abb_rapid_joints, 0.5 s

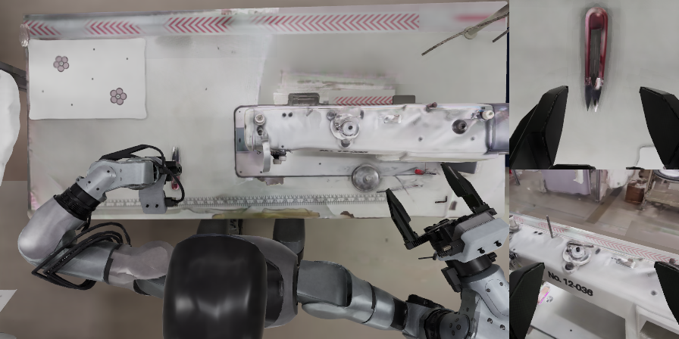R joints 25 -66 -109 -23 80 80 54, 174 -264 322, 85 44 -29, 45 -89 -3, 82. L joints -60 95 -58 -29 18 -44 -69, 170 194 53, 1 1 -100, -5 100 1, 54. Camera 198 -35 768, -3 2 -100, 3 -100 -3
T_ROB_R: MoveAbsJ [25.0,-65.7,-109.4,-23.4,80.0,80.4,53.6], vmax, fine, tool0;
T_ROB_R: g_MoveTo 81.8;
T_ROB_L: MoveAbsJ [-60.5,95.4,-57.8,-29.3,17.9,-43.7,-69.3], vmax, fine, tool0;
T_ROB_L: g_MoveTo 53.8;

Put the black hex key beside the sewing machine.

T_ROB_L: MoveAbsJ [-70.0,111.3,-48.6,-6.9,3.7,-73.9,-70.8], vmax, fine, tool0;
T_ROB_L: g_MoveTo 54.5;
